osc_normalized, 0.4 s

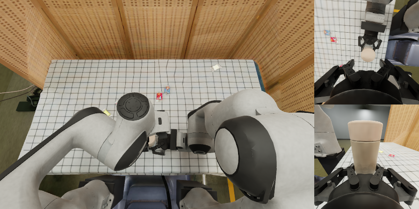R 273 12 67, 2 96 -26, 100 -2 0, 60. L 277 14 227, 0 1 -100, -99 -14 0, 85. Camera 167 -49 854, 36 3 -93, 7 -100 -1

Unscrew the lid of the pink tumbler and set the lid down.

[-0.006, -0.008, -0.021, 0.000, 0.000, 0.000, 0.53, -0.011, -0.054, -0.041, -0.006, 0.000, 0.012, -1.00]
